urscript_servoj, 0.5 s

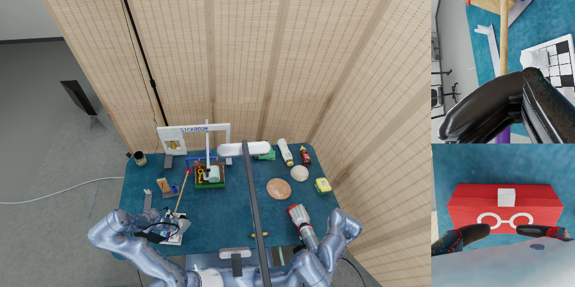R joints 37 -75 -29 -116 -53 100 -64, 290 -383 99, 12 -30 -95, 95 32 2, 30, tips -6 95 117, -23 118 144, -25 79 89, -39 79 74, -58 82 68. L joints -69 -35 11 -121 165 9 8, 301 306 155, 47 63 -61, -18 -61 -77, 17, tips 2 98 117, 24 113 142, 24 77 86, 39 75 74, 56 75 66. Camera -57 62 1249, 62 -1 -79, -5 -100 -3
servoj([0.6543, -1.3054, -0.5130, -2.0322, -0.9208, 1.7521, -1.1129]) # right
rq_move(181) # right
set_thumb([-0.006, 0.095, 0.117]) # right
set_index([-0.023, 0.118, 0.144]) # right
set_middle([-0.025, 0.079, 0.089]) # right
set_ring([-0.039, 0.079, 0.074]) # right
set_little([-0.058, 0.082, 0.068]) # right
servoj([-1.2050, -0.6154, 0.1852, -2.1083, 2.8731, 0.1628, 0.1384]) # left
rq_move(211) # left
set_thumb([0.002, 0.098, 0.117]) # left
set_index([0.024, 0.113, 0.142]) # left
set_middle([0.024, 0.077, 0.086]) # left
set_ring([0.039, 0.075, 0.074]) # left
set_little([0.056, 0.075, 0.066]) # left

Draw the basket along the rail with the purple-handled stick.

rq_move(164) # right
set_thumb([-0.006, 0.095, 0.116]) # right
set_index([-0.023, 0.117, 0.144]) # right
servoj([-1.0476, -0.4987, 0.2156, -2.1990, 2.7675, 0.2244, 0.4842]) # left
rq_move(255) # left
